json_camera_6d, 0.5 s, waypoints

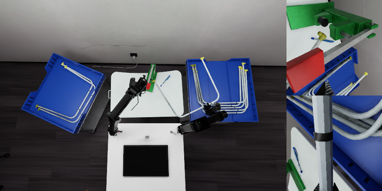R 551 97 1563, -24 -48 85, 34 77 53, 13. L 18 -95 1396, 33 -30 89, 22 -90 -38, 0. Camera 1712, -2 -20 -98
{"right": {"position": [0.551, 0.097, 1.563], "rotation": [0.909, -0.417, 0.019, 0.344, 0.773, 0.533], "gripper": 0.013}, "left": {"position": [0.018, -0.095, 1.396], "rotation": [-0.918, -0.321, 0.232, 0.217, -0.899, -0.381], "gripper": 0.000}}

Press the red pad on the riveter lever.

{"right": {"position": [0.547, 0.097, 1.563], "rotation": [0.910, -0.413, 0.039, 0.328, 0.773, 0.542], "gripper": 0.000}, "left": {"position": [0.021, -0.092, 1.398], "rotation": [-0.916, -0.317, 0.247, 0.215, -0.906, -0.363], "gripper": 0.000}}
